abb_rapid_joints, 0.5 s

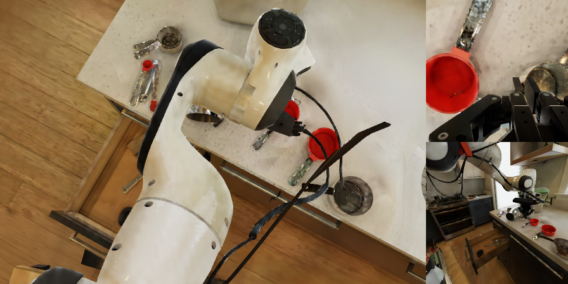R joints -29 32 14 -88 -8 120 -8, 667 -215 37, 0 -1 -100, 11 99 -1, 7. Camera 384 -175 884, 19 4 -98, 23 -97 1
MoveAbsJ [-28.8,32.4,13.5,-87.8,-7.9,120.2,-7.8], vmax, fine, tool0;
g_MoveTo 6.9;

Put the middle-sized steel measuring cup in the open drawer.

MoveAbsJ [-30.6,31.7,14.5,-88.3,-8.1,119.6,-17.4], vmax, fine, tool0;
g_MoveTo 0.1;
